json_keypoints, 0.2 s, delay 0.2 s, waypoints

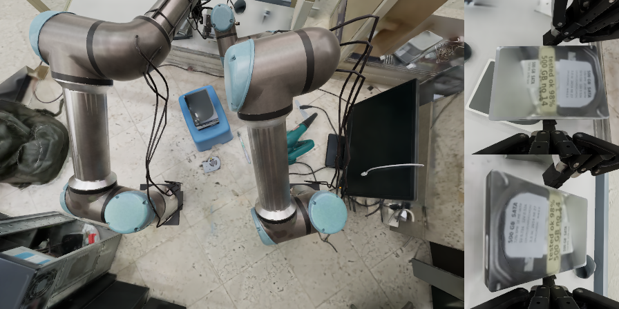R 802 6 87, 64 -6 -77, 76 -14 64, 0. L 830 129 90, -5 -31 -95, -99 17 0, 1. Camera 78 -10 838, 16 0 -99, 0 -100 0
{"right": {"points": [725.0, 12.5, 179.3, 794.0, 7.2, 80.7, 809.2, 4.4, 93.6]}, "left": {"points": [836.2, 166.6, 204.3, 819.5, 131.2, 90.3, 839.9, 127.7, 90.3]}}

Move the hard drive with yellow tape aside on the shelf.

{"right": {"points": [699.7, -103.0, 174.6, 769.3, -108.1, 76.4, 784.6, -111.1, 89.5]}, "left": {"points": [816.3, 38.9, 195.1, 798.9, 2.6, 81.6, 818.5, -1.2, 81.6]}}
